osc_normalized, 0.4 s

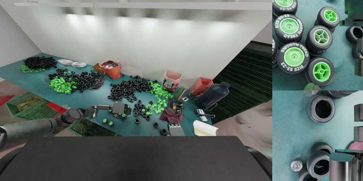R 220 -311 77, 0 1 -100, -82 57 0, 55, tips -59 -59 141, -73 -122 140, -50 -142 139, -6 -90 64. L 406 121 91, 2 5 -100, 43 -90 -4, 56, tips -57 79 132, -67 140 126, -46 169 130, -11 105 32. Base. Camera 59 -1 847, 66 -1 -75, 0 -100 0

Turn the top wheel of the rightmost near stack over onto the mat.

[0.001, 0.002, -0.089, 0.000, 0.000, 0.000, 0.08, 0.000, 0.000, 0.000, 0.000, 0.000, 0.000, 0.000, 0.000, 0.000, 0.000, 0.000, 0.000, -0.006, -0.001, -0.054, -0.001, 0.003, -0.003, 0.12, 0.000, 0.000, 0.000, 0.000, 0.000, 0.000, 0.000, 0.000, 0.000, 0.000, 0.000, 0.000, 0.000, 0.000, 0.000]
